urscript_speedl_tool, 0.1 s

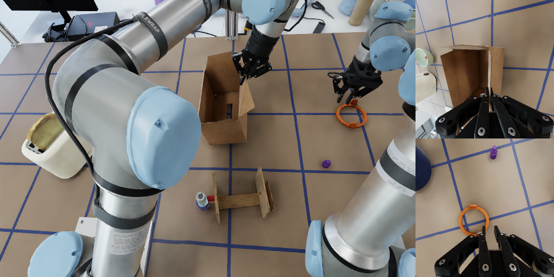R 440 708 541, -4 99 -13, -95 0 32, 26. L 68 576 538, -34 93 -14, 94 33 -9, 3. Camera 775, -7 87 49, 100 8 0

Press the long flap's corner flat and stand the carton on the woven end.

speedl(in_tool([0.000, 0.000, 0.000, 0.00, 0.00, 0.00]), a=5) # right
rq_move(181) # right
speedl(in_tool([0.002, 0.030, 0.006, 0.00, 0.00, 0.00]), a=5) # left
rq_move(255) # left
